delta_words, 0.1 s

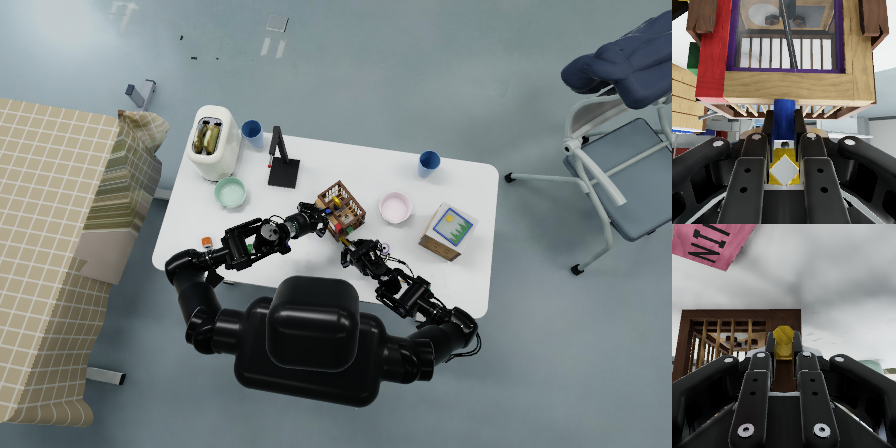R 26 1397 336, -46 64 61, -80 0 -60, 16. L -38 1286 414, 66 57 49, -61 2 80, 17. Camera 1444, -1 96 28, 100 1 0

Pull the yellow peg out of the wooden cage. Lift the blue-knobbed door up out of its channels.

R right 0 tipaway 0 close 12 L left 1 tipaway 1 tipleft 1 close 13
